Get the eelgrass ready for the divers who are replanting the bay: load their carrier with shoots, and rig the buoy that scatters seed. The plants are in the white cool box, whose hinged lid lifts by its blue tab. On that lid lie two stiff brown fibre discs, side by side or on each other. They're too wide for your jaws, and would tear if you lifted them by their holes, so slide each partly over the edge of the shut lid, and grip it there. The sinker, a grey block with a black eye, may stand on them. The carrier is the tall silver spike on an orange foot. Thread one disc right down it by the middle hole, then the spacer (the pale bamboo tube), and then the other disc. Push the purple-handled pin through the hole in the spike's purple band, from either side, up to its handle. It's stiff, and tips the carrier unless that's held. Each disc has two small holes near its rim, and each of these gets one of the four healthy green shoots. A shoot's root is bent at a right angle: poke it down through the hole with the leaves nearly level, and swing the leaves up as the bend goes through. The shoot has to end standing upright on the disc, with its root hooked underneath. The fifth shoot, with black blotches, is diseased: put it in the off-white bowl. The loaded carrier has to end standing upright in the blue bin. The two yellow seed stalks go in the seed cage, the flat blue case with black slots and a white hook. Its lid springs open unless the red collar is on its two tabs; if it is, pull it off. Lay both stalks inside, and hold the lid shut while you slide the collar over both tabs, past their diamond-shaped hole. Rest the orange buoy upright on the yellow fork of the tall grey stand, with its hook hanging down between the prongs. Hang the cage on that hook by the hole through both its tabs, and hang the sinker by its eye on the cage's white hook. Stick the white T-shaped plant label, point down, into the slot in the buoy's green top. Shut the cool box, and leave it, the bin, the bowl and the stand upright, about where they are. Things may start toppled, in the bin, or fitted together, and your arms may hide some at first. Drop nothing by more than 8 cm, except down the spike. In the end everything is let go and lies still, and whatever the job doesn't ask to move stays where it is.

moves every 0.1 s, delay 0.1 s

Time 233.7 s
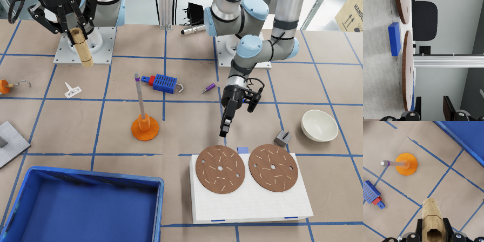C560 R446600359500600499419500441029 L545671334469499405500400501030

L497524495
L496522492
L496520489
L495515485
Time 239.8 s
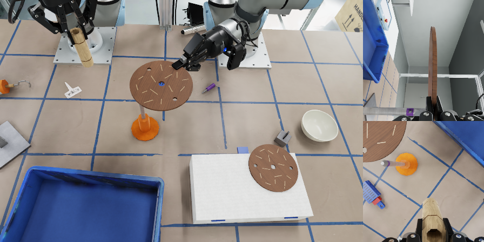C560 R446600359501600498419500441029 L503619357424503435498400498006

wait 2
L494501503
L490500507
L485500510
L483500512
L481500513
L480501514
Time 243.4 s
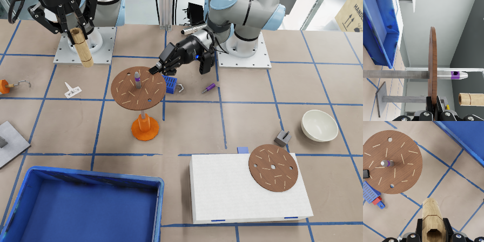C560 R446600359501600498419500441029 L486640369424503435498400498006

L500525500
L500525500
L500525500
L500526500
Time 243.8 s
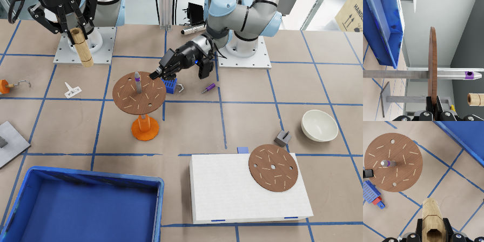C560 R446600359501600498419500441029 L486646369424503435498400498006

L500526500
L500526500
L500526500
L500526500
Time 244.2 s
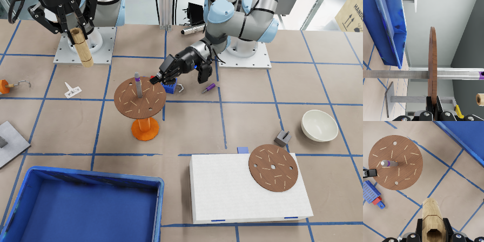C560 R446600359501600498419500441029 L486651369424503435498400498006

L500526500
L500526500
L500526500
L500526500
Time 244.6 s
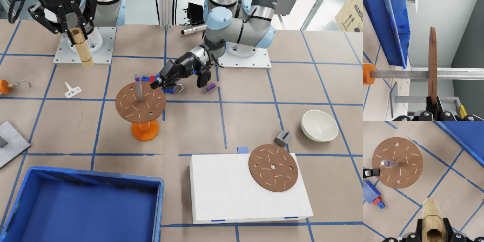C560 R446600359501600498419500441029 L486657369424503435498400498006

L500525501
L500525501
L500526501
L500526500
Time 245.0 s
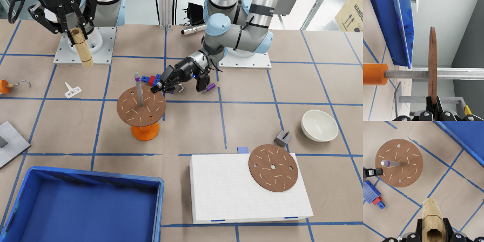C560 R446600359501600498419500441029 L486663369424503435498400498006

L500526500
L500526500
L500526500
L500526500
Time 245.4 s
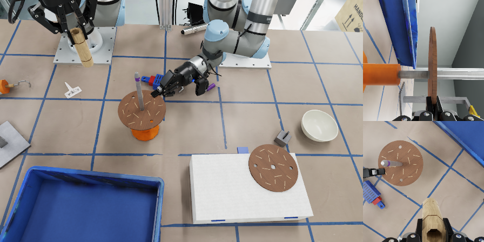C560 R446600359501600498419500441029 L486669369424503435498400498006

L500526501
L500526501
L500524501
L500523501
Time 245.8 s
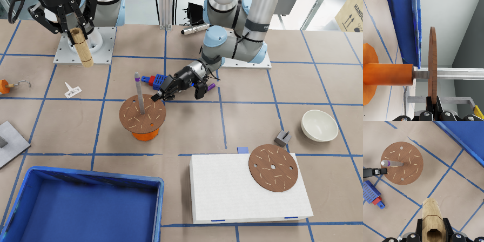C560 R446600359501600498419500441029 L486675369424503435498400498006

L500519500
L500516500
L500511500
L500508500
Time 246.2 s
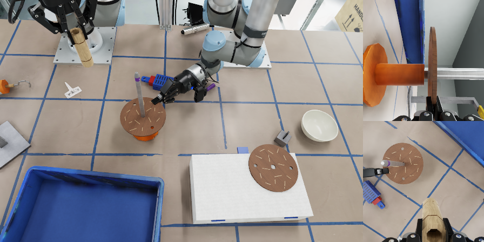C560 R446600359501600498419500441029 L486680369424503435498400498006

L500505501501500500520
L500503501501500500520
L500502501501500500520
L500502501501500500520
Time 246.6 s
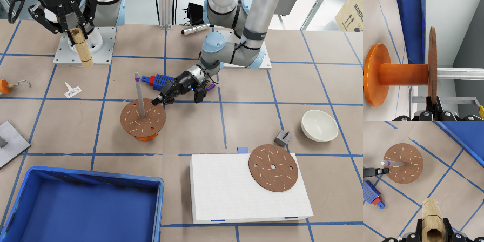C560 R446600359501600498419500441029 L486681369424503435498400498010

L500501501501500500512
hold
hold
hold
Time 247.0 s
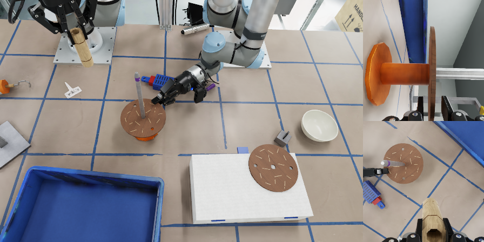C560 R446600359501600498419500441029 L486681369424503435498400497026

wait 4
L505500503
L509500507
L509500507
L511499509
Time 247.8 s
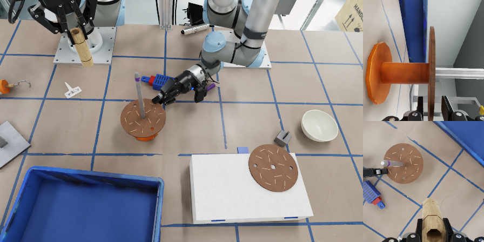C560 R446600359501600498419500441029 L486681370424503435498400497026

L512499510
L511498510
L511494510
L511489509
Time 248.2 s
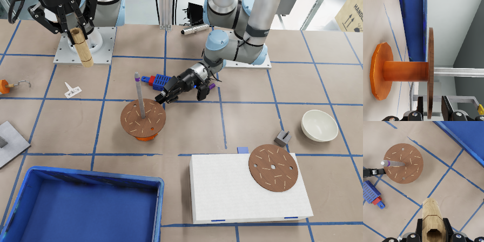C560 R446600359501600498419500441029 L489681372424503435498400497026

L509484507500500500508
L507481506500500500508
L505484504500500500508
L504483503500500500508
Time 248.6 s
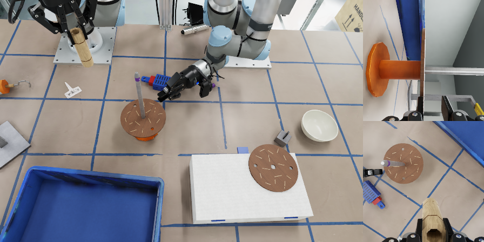C560 R446600359501600498419500441029 L491678374424503435498400497029

L503482502
L502485502
L502489501
L501494500
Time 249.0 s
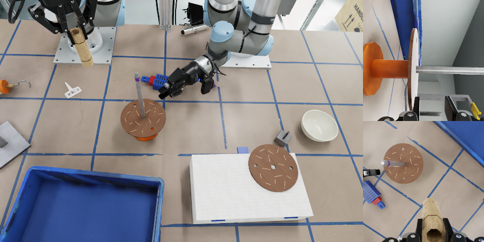C560 R446600359501600498419500441029 L492673375424503435498400497034

L501497500
hold
hold
hold
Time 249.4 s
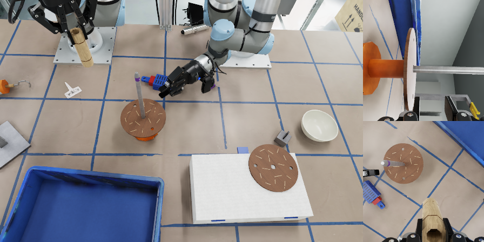C560 R446600359501600498419500441029 L492672375424503435498400497034

hold
L504500496500499500500
L515501485500496500500
L533502470499492500500
L555504453499488501500
L579506439499483501500
L602507430499479501500
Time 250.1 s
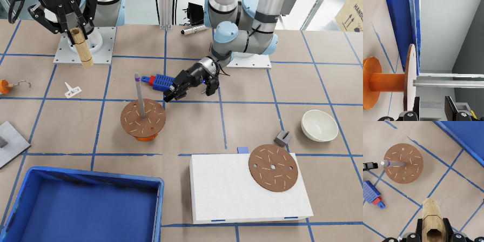C560 R446600359501600498419500441029 L499673368428503431499400498034

L586506445499483501500
L601507444499480500500
L615508447499478500500
L594507459499482500500
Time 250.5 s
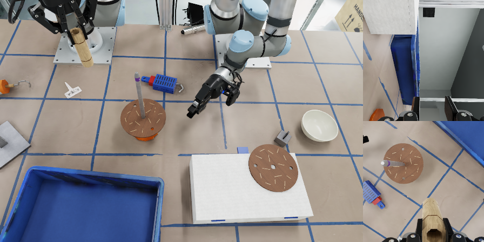C560 R446600359501600498419500441029 L521674353440501420500400498034

L610508461499480500500
L620508467499479500500
L632509472499477500500
L606507481499481500500
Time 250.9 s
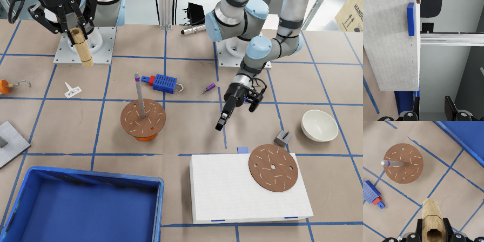C560 R446600359501600498419500441029 L547676342454501411500400499034

L604507488499482500500
L595506494499483500500
L587506498500485500500
L570505500500488500500
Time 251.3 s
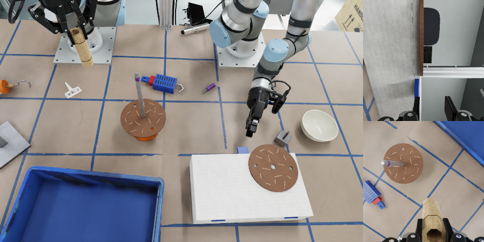C560 R446600359501600498419500441029 L573677338469500405500400500034

L548504501500492500500
L528503501500495500500
L515502500
L507501500
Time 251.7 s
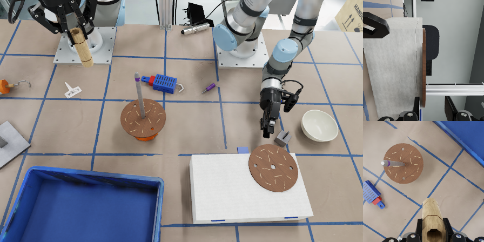C560 R446600359501600498419500441029 L587678338476500403500400500034

L503501500
hold
hold
hold
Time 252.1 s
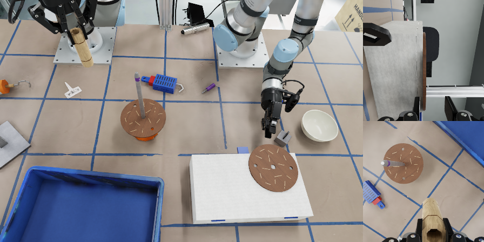C560 R446600359501600498419500441029 L588678338477500403500400500034

hold
R506500499 L499501495500499500500
R512500499 L497502489500498500500
R518500498 L496503484500497500500
R522500498 L495504481500496500500
R524500498 L494505479500496500500
R524500498 L494505478500495500500
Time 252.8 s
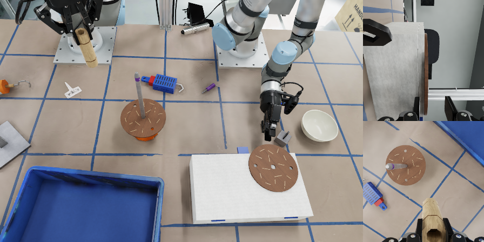C560 R450600359501600499419500441029 L587679335480500402500400500034

R525500498 L494504479500496500500
R525500498 L494504480500496500500
R525500497 L495502482
R525500497 L496502483
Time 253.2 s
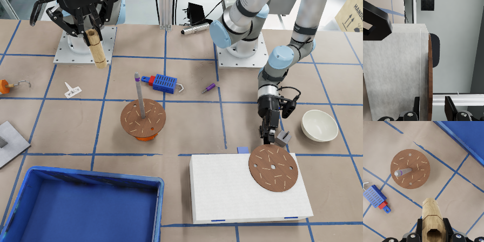C560 R456600359501600499419500441029 L586680330483500401500400500034

R525500497 L497501488
R525500497 L498500492
R525500498 L499500495500500500466
R525500498 L499500497500500500466
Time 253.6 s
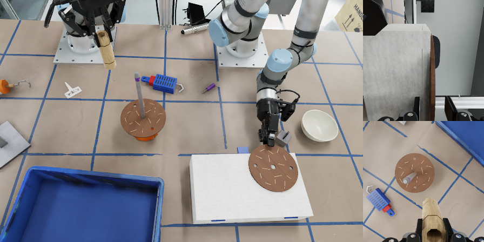C560 R462600358501600499419500441029 L585680327484500401500400500034

R525500498 L499500499500500500466
R525500498
R525500498 L499500500500500500478
R525500497 L499500500500500500494
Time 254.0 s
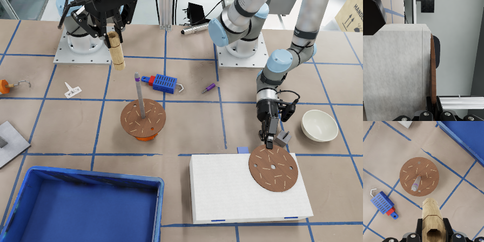C560 R468600358501600499419500441029 L585680326484500401500400500006

R525500497 L499495500500500500494
R525500498 L499490500500501500494
R522504498 L500485500
R519507499 L500481500
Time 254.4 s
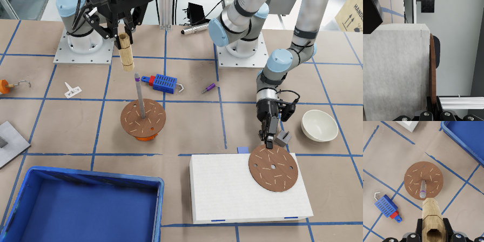C560 R473600357501600498419500441029 L585679326484500401500400500006

R514511499 L501479499
R509514499 L501479499
R505516499 L501483500
R503517499 L500488500
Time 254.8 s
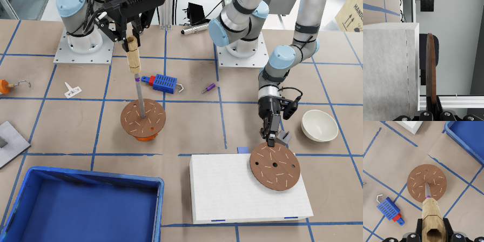C560 R477602357501600498419500441029 L585675326484500401500400500006

R501517499 L500493500
R501517500 L500496500
R500518500 L501497500
R500519500 L501498499
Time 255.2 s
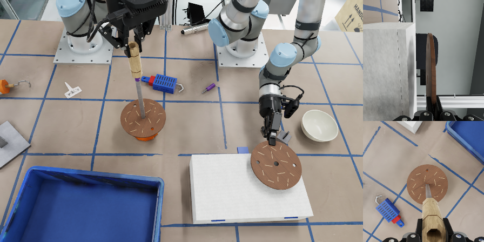C560 R478607356501600499419500441029 L585673326484500401500400500006

R500521500
R500522500
R500523500
R500524500
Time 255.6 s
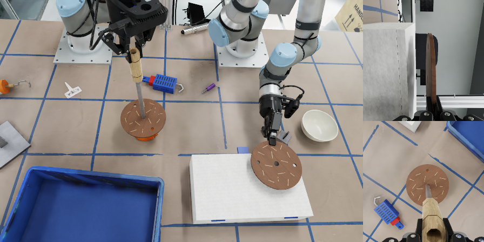C560 R478611356500600499419500441029 L585673326484500401500400500006

R500524500
R500525500
R500525500
R500525500
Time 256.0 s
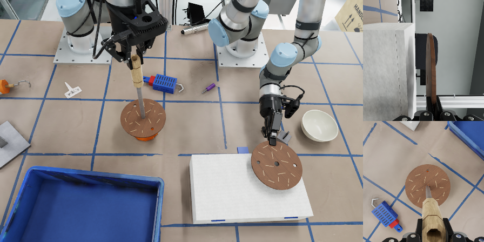C560 R478617356500600499419500441029 L585673326484500401500400500006

R500524500
R500524500
R500524500
R500524500
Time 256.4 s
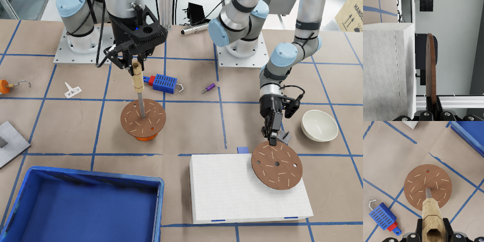C560 R478623356500600499419500441029 L585673326484500401500400500006

R500525500
R500525500
R500525500
R499525500
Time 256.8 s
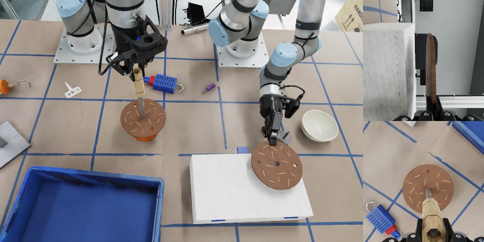C560 R478629356501600499419500441029 L585673326484500401500400500006

R499525500
R499525500
R500520500500501500522
R500514500500501500522
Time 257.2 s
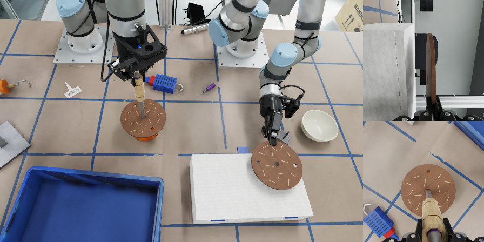C560 R478635357501600498419500441029 L585673326484500401500400500006

R500508500500501500522
R500505500500501500522
R500503500500500500521
R500502500500500500507
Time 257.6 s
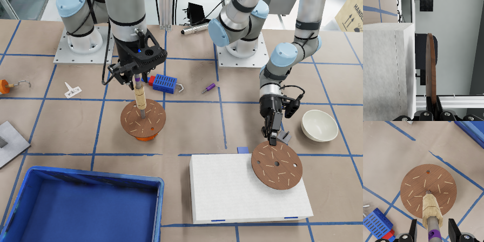C560 R478637357501600498419499441047 L585673326484500401500400500006

hold
hold
hold
hold
